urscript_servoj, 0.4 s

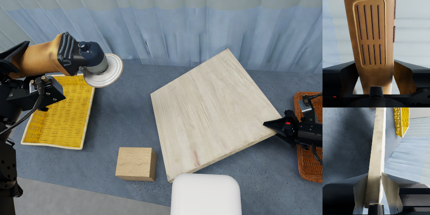R joints -14 98 68 -37 -55 25, 387 -196 236, 40 74 -54, 26 47 84, 19. L joints 23 75 85 -9 32 88, 414 311 565, 99 -16 -2, 2 0 100, 49. Camera 139 -18 881, 43 18 -88, 6 -98 -17
servoj([-0.2358, 1.7094, 1.1832, -0.6486, -0.9520, 0.4450]) # right
rq_move(198) # right
servoj([0.4010, 1.3175, 1.4809, -0.1542, 0.5651, 1.5354]) # left
rq_move(106) # left

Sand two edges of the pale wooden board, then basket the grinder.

servoj([-0.2719, 1.7195, 1.1656, -0.6147, -1.0588, 0.4821]) # right
rq_move(255) # right
rq_move(236) # left
